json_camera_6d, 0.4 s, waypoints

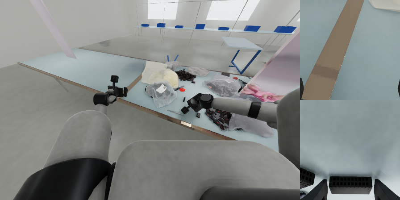R 358 69 661, 42 50 76, -40 -65 65, 44. L -221 -82 656, 15 -32 94, 99 12 -12, 89. Base. Camera 534, 0 -70 -71
{"right": {"position": [0.358, 0.069, 0.661], "rotation": [-0.816, 0.574, 0.069, -0.401, -0.647, 0.648], "gripper": 0.044}, "left": {"position": [-0.221, -0.082, 0.656], "rotation": [0.075, -0.941, -0.330, 0.985, 0.121, -0.121], "gripper": 0.089}, "base": [0.000, 0.000, 0.000]}

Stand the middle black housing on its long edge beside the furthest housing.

{"right": {"position": [0.357, 0.068, 0.661], "rotation": [-0.817, 0.573, 0.069, -0.398, -0.646, 0.652], "gripper": 0.000}, "left": {"position": [-0.222, -0.082, 0.656], "rotation": [0.072, -0.942, -0.327, 0.987, 0.114, -0.111], "gripper": 0.089}, "base": [0.000, 0.000, -0.001]}
